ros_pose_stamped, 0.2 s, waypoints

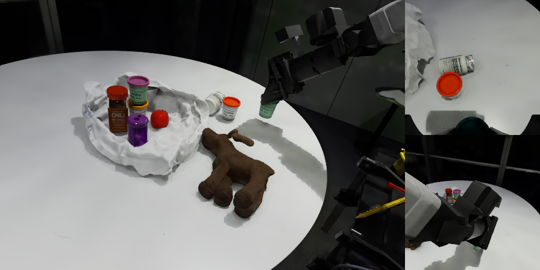R 406 -129 82, 75 0 -66, -1 -100 -1, 47. Camera 201 482 360, 45 -69 -56, -78 -61 14
pose: {position: {x: 0.4057, y: -0.1287, z: 0.0821}, orientation: {x: -0.910, y: 0.009, z: -0.414, w: 0.003}}
gripper: {position: 0.0468}

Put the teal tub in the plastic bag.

pose: {position: {x: 0.4154, y: -0.0983, z: 0.1475}, orientation: {x: -0.907, y: 0.005, z: -0.420, w: -0.001}}
gripper: {position: 0.0028}
